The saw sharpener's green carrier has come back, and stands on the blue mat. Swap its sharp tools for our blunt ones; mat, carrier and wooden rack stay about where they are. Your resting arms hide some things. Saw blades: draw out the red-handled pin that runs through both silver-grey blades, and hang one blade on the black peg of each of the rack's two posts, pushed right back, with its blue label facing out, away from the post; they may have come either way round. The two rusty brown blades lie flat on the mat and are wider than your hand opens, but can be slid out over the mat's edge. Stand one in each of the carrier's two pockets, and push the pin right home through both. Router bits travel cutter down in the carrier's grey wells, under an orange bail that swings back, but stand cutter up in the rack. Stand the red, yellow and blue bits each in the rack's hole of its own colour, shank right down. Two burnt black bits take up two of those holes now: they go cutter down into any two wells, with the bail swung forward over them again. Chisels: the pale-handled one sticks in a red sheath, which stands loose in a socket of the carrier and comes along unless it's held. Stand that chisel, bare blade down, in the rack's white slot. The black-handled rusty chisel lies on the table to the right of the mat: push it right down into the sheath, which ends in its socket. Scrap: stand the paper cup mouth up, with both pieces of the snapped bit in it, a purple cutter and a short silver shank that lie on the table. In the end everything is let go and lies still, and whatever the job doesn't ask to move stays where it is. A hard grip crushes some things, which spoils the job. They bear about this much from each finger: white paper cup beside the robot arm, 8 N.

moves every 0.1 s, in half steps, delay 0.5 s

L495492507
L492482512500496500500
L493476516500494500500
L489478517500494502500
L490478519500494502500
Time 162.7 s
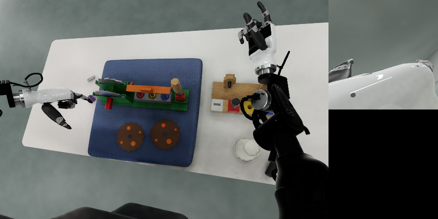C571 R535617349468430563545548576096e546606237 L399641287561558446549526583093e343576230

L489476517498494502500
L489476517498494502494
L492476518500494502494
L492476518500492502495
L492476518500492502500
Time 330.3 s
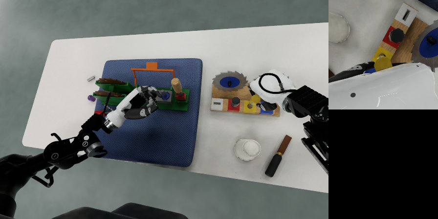C571 R542657298476597491463499593024e576578217 L470625291589455492517517597029e364616238

hold
R500512498
R500520498
R500520498
R500512498
R502510500
R502512500
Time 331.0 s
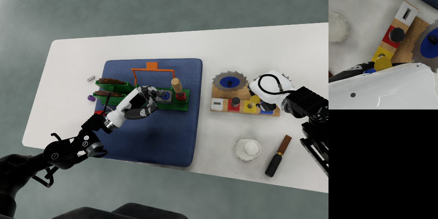C571 R542658298476597492463499593024e576579217 L470625291589455492517517597029e364616238

R500514498
R500514498
R502512500
R502508500
hold
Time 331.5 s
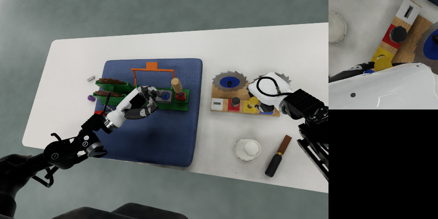C571 R542662298476597492463499593024e575581218 L470625291589455492517517597029e364616238

hold
hold
R500500498500500500526
R500500498500500500526
R500500498500500500516
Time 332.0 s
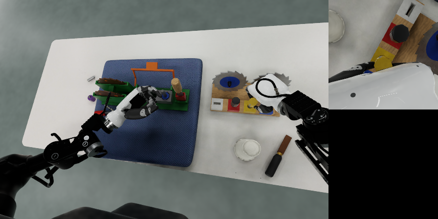C571 R542664298476597492463499593024e575583219 L470625291589455492517517597029e364616238

R500498502500500500505
R502494502
R502492502
R507466505
R511444506
R526446509
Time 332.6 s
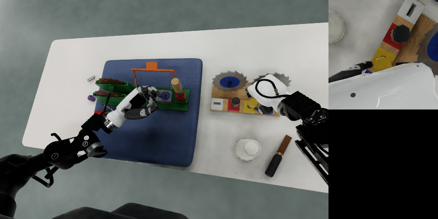C571 R542665298476597491463499593038e575582218 L470625291589455492517517597029e364616238

R538460504
R543478501
R539490502
R531496500500500498500
R524500497
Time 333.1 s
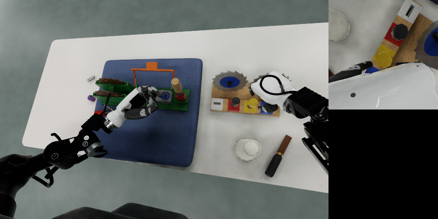C571 R544658298476597490463500593039e576579217 L470625291589455492517517597029e364616238

R516502499
R514506499
R512510497498498500500
R512510497
R508508500
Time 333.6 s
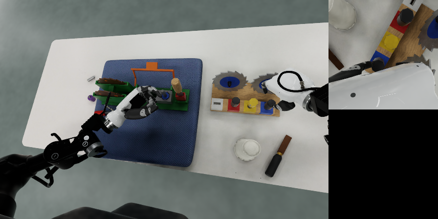C571 R552655297476597490463500593039e577576215 L470625291589455492517517597029e364616238

R506508499
R502506498
hold
hold
hold
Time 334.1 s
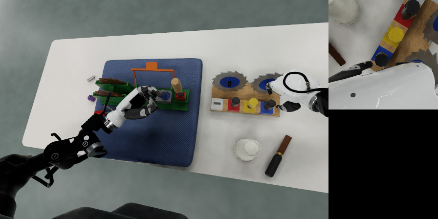C571 R556657297477597489462501592039e577577215 L470625291589455492517517597029e364616238

hold
R496512499
R494520499
R494522499500500498500
R496512501
R496510499
R498512498
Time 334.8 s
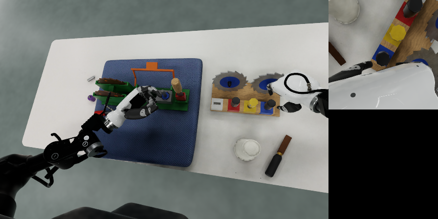C571 R556658296476597489462501592039e577577215 L470625291589455492517517597029e364616238

R498514498
R498512498
R498512498
R498510498
R500506500500500500460
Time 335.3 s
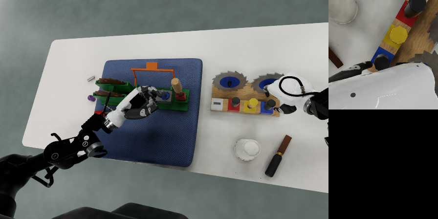C571 R555662296477597489461501592039e576579216 L470625291589455492517517597029e364616238

R500502502500500500460
R500500502500500500480
R500500502500502500480
R500500502500502500480
hold
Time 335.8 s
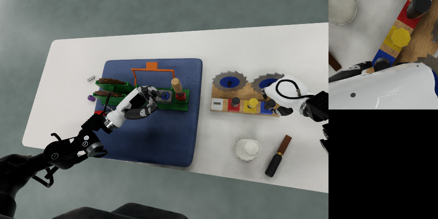C571 R554664296477597489461501592032e576581216 L470625291589455492517517597029e364616238

L496502501
L490504502
L489506504
L489506504
L492502502
L494502501
L494502501
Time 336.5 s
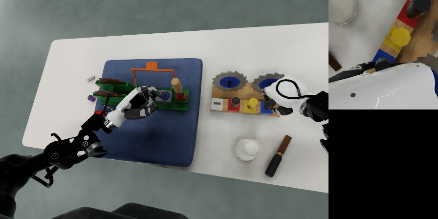C571 R554664296477597489462501592025e576581216 L470625291589455492517517597029e364616238

L492504502
L492504502
L492502502
L492502502
L494502501e499508488
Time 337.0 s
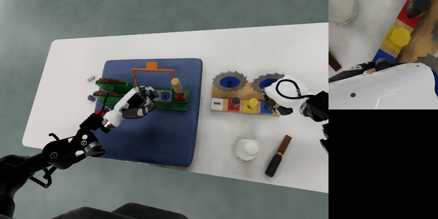C571 R554664296477597489462501592025e576581216 L468626292589455492517517597029e363615238

L495502503e499510486
L496508499
L496506499
L494502501
L492502502
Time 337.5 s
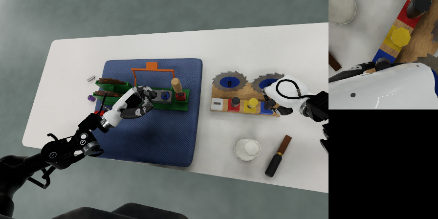C571 R554664296477597489462501592025e576581216 L466627292589455492517516597029e362615237

L494502501
hold
hold
hold
hold
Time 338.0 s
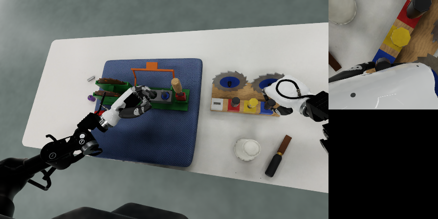C571 R554664296477597489462501592025e576581216 L464628293589455492517517597029e362616235

R500478502
R500454502
R503438503
R503436503
R498432498503500505490
R492428493502502510490
R490428490501504512490
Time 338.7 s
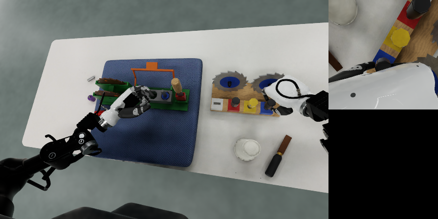C571 R554662295477597489462502592025e576580216 L464628293589455492517517597030e362616235

R488426490501504514490
R486426491501504514490
R484428491503504514490
R479428490503502516490
R479430488501502516490
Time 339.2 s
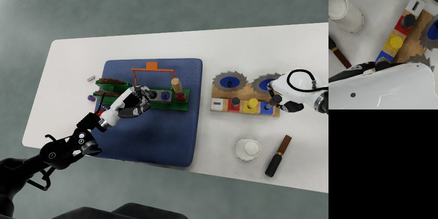C571 R552647294472595489463500593025e579572211 L464628293589455492517517597030e362616235

R475432489502504518490
R471434488500504518490
R466438487500504518490
R463438488502504520490
R459444488500504520490
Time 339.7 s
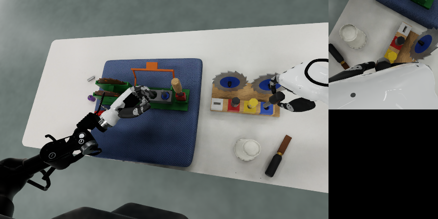C571 R547628290458590489466495594025e580565204 L464628293589455492517517597030e362616235

R457446489500506520490
R450452488501506522490
R448456487501504522490
R442464488501504522490
R441470490499506525490
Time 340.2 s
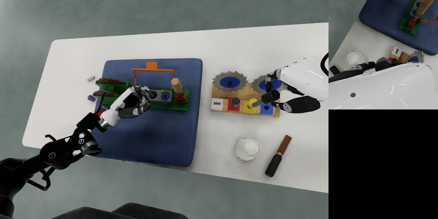C571 R538615287443581490471491595025e581562199 L464628293589455492517517597030e362616235

R437480491500506527490
R437486491500506527490
R433494492498504527490
R429502495498504529490
R430512497498504529490
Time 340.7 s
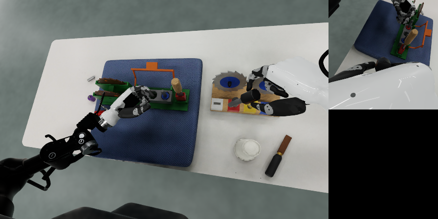C571 R524604284426567493478486596025e581560196 L464628293589455492517517597030e362616235

R432520496496504529490
R433526500497504531490
R435532504497504531490
R438540507497504531490
R444544508497504531490
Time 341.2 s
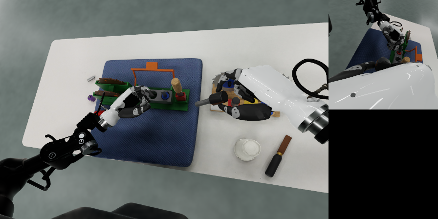C571 R508602283411546498488481597025e581563198 L464628293589455492517517597030e362616235

R466530505496504519490
R477528507497502515490
R480528512499504516490
R479532509497504517490
R483522506499502515490
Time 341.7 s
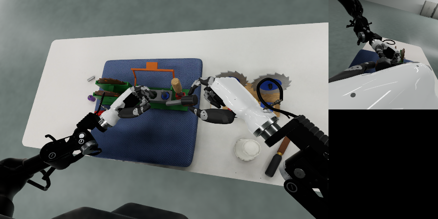C571 R492609285402520502498480598025e580576207 L464628293589455492517517597030e362616235

R490520508500502510490
R493518508500502508490
R495514505500500508490
R495512505499500506490
R497512507499502506490
